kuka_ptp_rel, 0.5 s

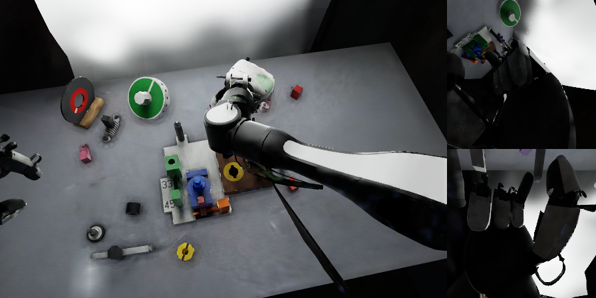R joints -22 -106 103 -76 -71 60, 609 -51 78, 57 52 -63, -67 74 1, 26, tips 43 100 68, 46 48 73, 27 74 4, 40 74 -9, 51 73 -27. L joints 72 -34 73 17 -68 24, 415 312 189, -21 -64 -74, 79 -56 26, 34, tips 35 -103 70, 35 -43 72, 12 -75 5, 24 -77 -10, 38 -77 -26. Camera 224 18 640, 42 -7 -90, -16 -99 0

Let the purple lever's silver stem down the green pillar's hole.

R: PTP_REL {A1 -1.68, A2 -1.14, A3 2.13, A4 -0.63, A5 1.38, A6 1.53}
R: GRIP(24.6)
L: GRIP(40.1)
